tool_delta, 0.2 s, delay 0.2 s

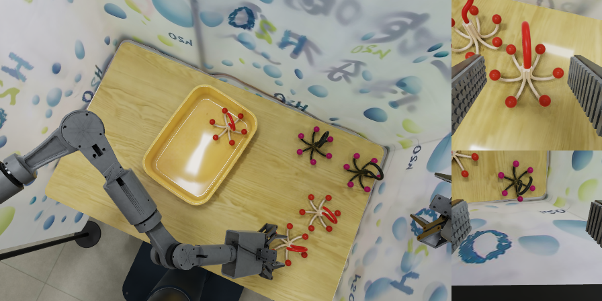R 395 575 2, 10 95 29, 41 -30 86, 81. L 146 804 -136, 69 72 -9, -13 0 -99, 63. Camera 969, 0 99 16, 100 0 0

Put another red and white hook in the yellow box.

R500500500 L501500517500500500483
